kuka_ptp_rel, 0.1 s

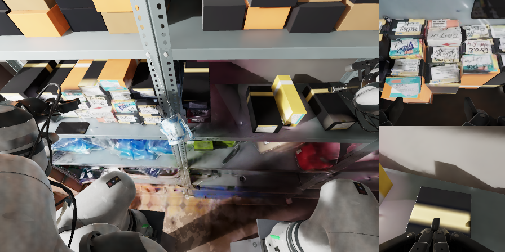R joints 83 -47 -110 -122 -39 165 -27, 637 -577 105, 64 16 -75, 27 -96 3, 0. L joints 50 -56 -2 -168 -67 134 -92, 350 520 278, 84 -1 -54, 0 100 0, 89. Camera -46 39 711, 58 7 -81, 8 -100 -4

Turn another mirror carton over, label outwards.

R: PTP_REL {A1 1.22, A2 -0.31, A3 -0.83, A4 1.01, A5 -0.08, A6 0.22, A7 0.78}
R: GRIP(0.3)
